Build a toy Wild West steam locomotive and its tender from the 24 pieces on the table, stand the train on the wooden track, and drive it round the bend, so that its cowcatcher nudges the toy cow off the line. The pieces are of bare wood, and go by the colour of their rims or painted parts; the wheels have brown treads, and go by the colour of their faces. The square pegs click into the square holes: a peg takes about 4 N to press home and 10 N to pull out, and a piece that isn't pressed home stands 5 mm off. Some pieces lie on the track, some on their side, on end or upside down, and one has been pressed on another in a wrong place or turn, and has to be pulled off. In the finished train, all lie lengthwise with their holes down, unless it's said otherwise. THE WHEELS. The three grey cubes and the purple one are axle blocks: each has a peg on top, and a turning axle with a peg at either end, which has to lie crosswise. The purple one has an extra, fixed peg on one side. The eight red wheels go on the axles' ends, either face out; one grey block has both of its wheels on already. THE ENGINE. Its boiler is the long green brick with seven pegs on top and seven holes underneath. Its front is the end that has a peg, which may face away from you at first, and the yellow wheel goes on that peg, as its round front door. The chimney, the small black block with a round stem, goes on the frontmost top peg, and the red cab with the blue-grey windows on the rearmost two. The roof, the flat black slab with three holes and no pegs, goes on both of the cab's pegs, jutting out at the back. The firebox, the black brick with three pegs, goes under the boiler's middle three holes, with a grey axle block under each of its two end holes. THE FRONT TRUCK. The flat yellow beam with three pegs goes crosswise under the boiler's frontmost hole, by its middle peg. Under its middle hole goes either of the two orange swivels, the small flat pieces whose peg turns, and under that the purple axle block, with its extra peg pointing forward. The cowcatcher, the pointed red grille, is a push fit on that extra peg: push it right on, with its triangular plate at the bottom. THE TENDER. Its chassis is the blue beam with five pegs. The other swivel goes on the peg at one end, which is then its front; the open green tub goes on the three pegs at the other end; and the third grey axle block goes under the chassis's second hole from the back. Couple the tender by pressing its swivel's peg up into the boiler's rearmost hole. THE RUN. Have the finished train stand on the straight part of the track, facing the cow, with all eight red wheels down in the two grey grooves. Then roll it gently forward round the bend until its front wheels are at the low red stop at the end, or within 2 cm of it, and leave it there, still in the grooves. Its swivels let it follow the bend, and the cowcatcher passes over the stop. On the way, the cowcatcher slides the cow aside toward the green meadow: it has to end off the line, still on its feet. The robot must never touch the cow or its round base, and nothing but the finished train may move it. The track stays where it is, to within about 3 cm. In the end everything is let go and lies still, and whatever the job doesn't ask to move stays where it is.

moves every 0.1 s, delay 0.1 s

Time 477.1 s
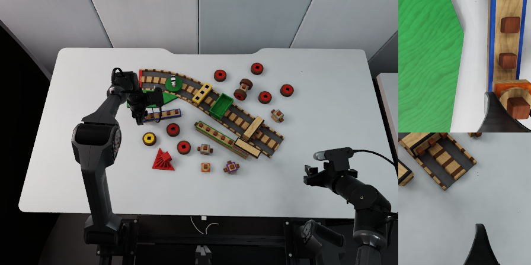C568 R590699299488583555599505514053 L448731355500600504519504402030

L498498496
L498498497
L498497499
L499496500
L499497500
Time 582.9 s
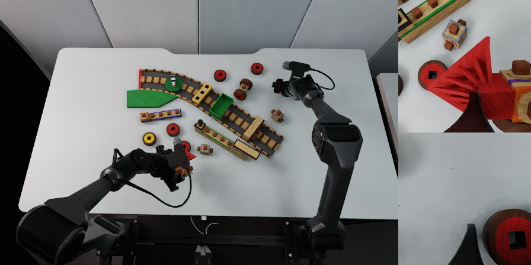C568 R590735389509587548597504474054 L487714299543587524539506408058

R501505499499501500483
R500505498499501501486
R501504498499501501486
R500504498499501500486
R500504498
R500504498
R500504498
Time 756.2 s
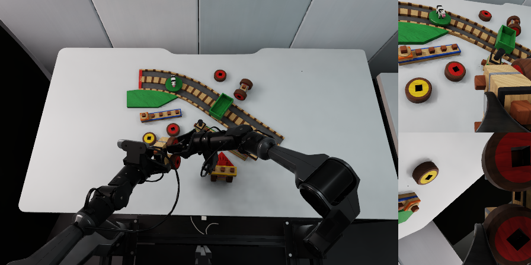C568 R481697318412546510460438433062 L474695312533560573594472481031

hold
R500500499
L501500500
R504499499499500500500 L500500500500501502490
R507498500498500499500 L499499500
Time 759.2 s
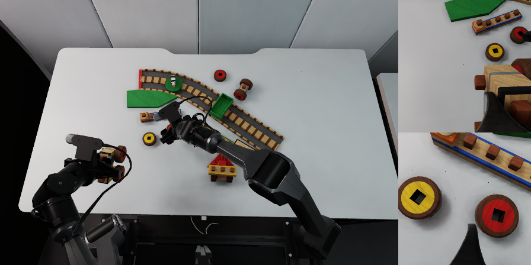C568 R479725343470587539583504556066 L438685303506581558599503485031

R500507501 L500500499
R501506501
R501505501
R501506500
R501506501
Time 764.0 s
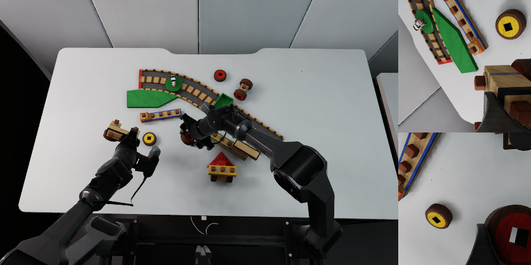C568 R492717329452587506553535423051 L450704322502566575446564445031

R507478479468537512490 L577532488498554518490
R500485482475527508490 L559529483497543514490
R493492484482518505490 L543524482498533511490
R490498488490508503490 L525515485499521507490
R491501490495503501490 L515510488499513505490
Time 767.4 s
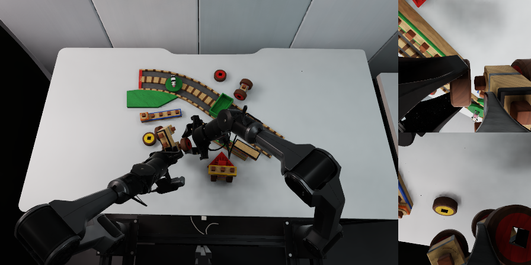C568 R490713323442581499518512402051 L473715317530572562413548486031

hold
R499499501
R499499502501500500490
R498499502
R498499502
R497500501
R497500502
R497500502
R497500502
R497499502
R497499502
R498499502
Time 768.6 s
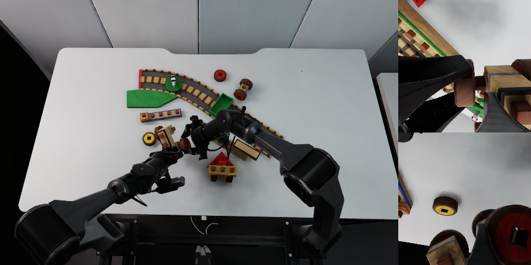C568 R489713323442581499518512402051 L473715317530572562413548486031

R499500501
R499501500
R498501500
R498502500
R498501500
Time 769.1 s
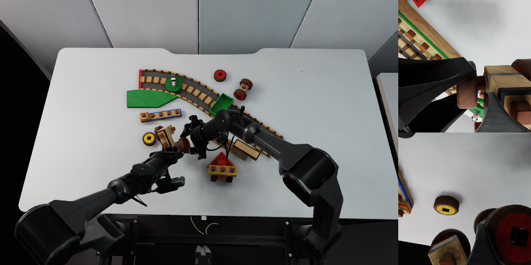C568 R489713323442581500518512402051 L473715317530572562413548486031

hold
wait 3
R497501499 L501499500
R495503499 L502499500500501499490
R491503496499500500490 L511495500500504496490
R489503493498500501490 L520491499501507493490
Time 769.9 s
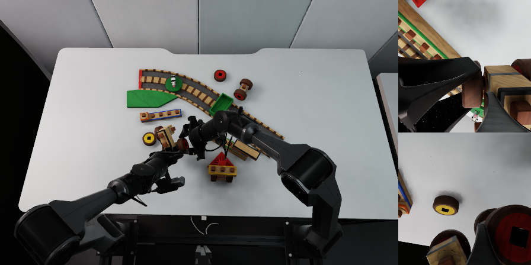C568 R487714323442581499518512402051 L473715317530572562413548487031

R488503490497500502490 L531485497501511490490
R487503487496500502490 L540481496502514488490
R488502489497500502490 L537482497502513489490
R489501489497500502490 L536482497502512489490
R494500495499499501490 L521489499501507494490
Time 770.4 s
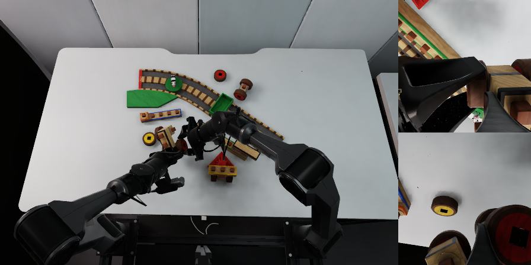C568 R487715322442581499517511402051 L473715317531572561413548487031

R499499500501499500490 L505497501500501499490
R500499501 L502498502500500500490
R500499502502500500490 L500499502500499500490
R500498503 L500498502
R500498503 L501498503
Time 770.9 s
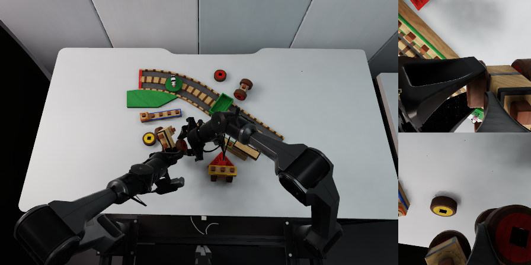C568 R486715322442582499518511402051 L473716316531573561413548486031

R501498503 L501498503
R501498503 L501498502
R501498502 L501498502
R500498502 L501498503
R500498501 L501498502
L502498502
L502498502
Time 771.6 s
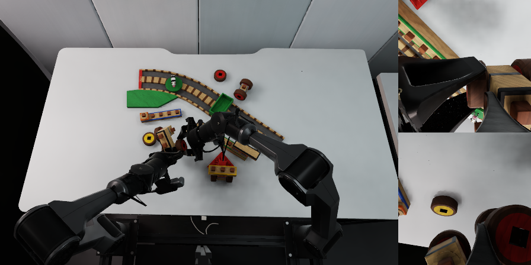C568 R486715322442582499518512402051 L473715316531573561413548486031

L501498502
hold
hold
hold
hold
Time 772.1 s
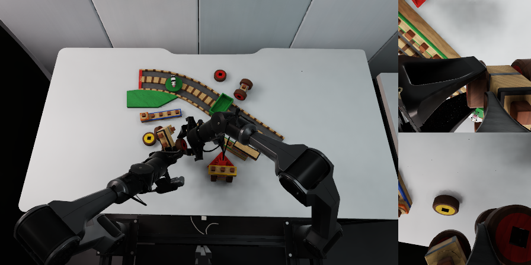C568 R486715323442582500518513402051 L473715317531573562413548486031

R501500500499500500524 L501500500
R501500501500500500524 L500501500
R500500500500500500516
L499502499
R501501499 L498502499499500502490
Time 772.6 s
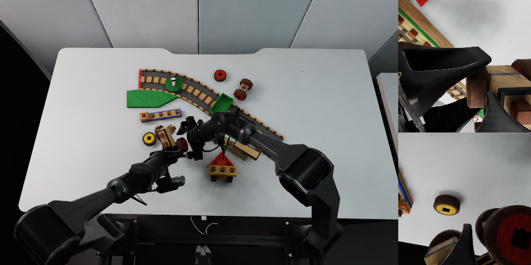C568 R486715323442582501517513402074 L473715317531572562414549486031

R501501498 L497502499
R504499497499498499500 L495502500500500504490
R507496496499497498500 L494502500501500505490
R514486504503496498500 L493501500502501508490
R519477512507496499500 L493500500503503510490
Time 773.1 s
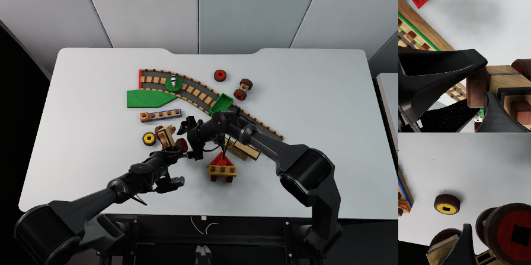C568 R487713323442582501518514403074 L473715317530573562413547487031

R525473538523490495500 L493499499503505512490
R528473559537483491500 L494498499504506512490
R530481576545477485493 L494497499504506513490
R531486586547475481493 L494497499504505513490
R532494588546474476500 L493496499504506513490
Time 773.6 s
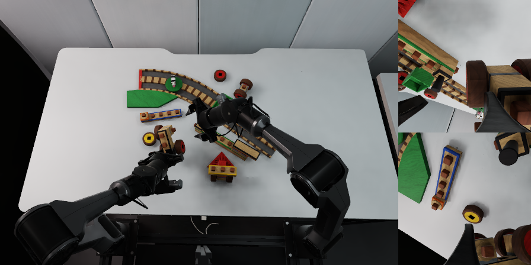C568 R498703344450583527543550424068 L471714317524574563406533497031

R533503587544474472500 L493495499504506513490
R533510585541473468500 L493495498504506513490
R533512585539473465500 L493495498504506513490
R533519581535472462500 L493494498504506513490
R533526578533472460500 L493494498504505513490
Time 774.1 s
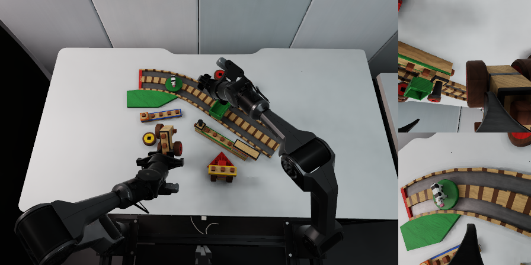C568 R513707378470577557585548479068 L469712316518574565402517508031

R530540567526473461500 L493493498504505513490
R528551557520476462500 L493493498504505513490
R519548540512483473500 L494493498503505511490
R512539528507489483500 L495494498503504510490
R504523517504495492500 L496495498502503507490
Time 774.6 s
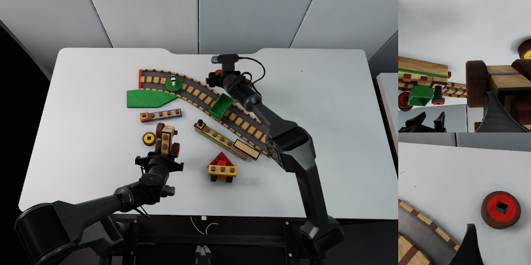C568 R524726398485573567599508514068 L468710316513573567402502518031

R500511511503497497500 L496496498502502505490
R499504507 L496496499501501504490
R500501505 L496497500501500503490
R500501504 L496498500
R501501504 L496498500
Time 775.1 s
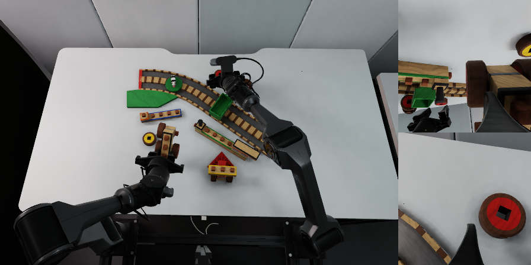C568 R524729400485572568599506516068 L468710315513573567402499520031

R501501503 L496498500
R501501503 L496498500
R501502502 L498499500
R501501502
hold
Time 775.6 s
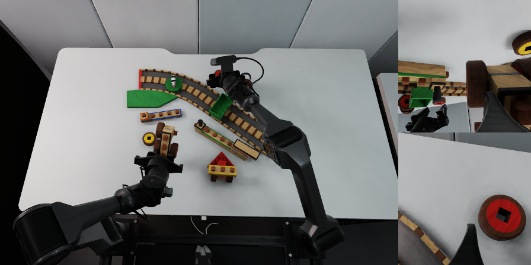C568 R524729401485572568599505516068 L467709315511572568402497519031

hold
hold
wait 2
R500504502499500499500
R501509504498501499500
R501513507
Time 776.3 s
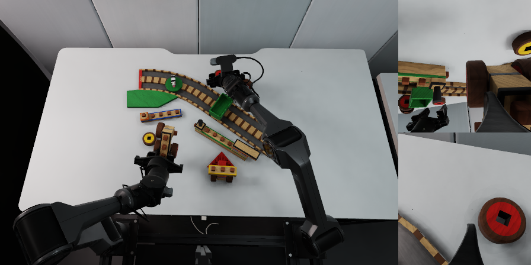C568 R524729402485571569598504518068 L467709315511573568402497519031

R501517509497502499500
R501516510
R500515510498501500500
R500511507
R500508504
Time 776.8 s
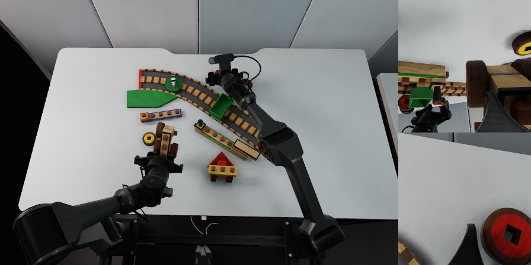C568 R523735407486571569598503517068 L467709315511573568402497519031

R500506502
R500504500
R501504499499501501469
R501503498499501501469
R501503498499501501483
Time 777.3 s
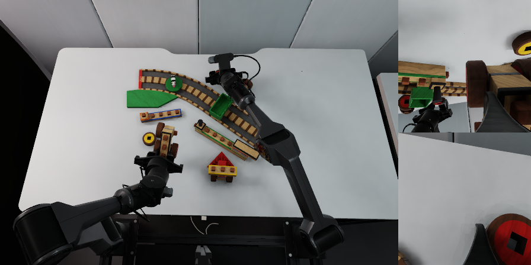C568 R523736408485571569598503517052 L467709315511573568402497519031

R501503498498501501486
R501503498498501501486
R502502498498501500486
R502502498
R501502498
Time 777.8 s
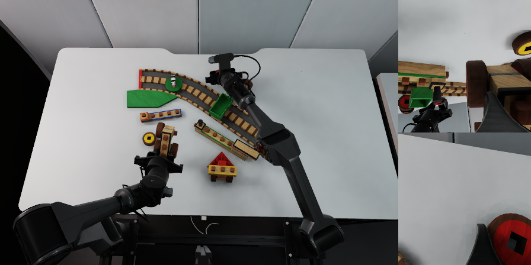C568 R523736408485571569598504517051 L467709315511573568402497519031

R501502498
R501502498
R501502499
R501502499
R500502499
R500502499
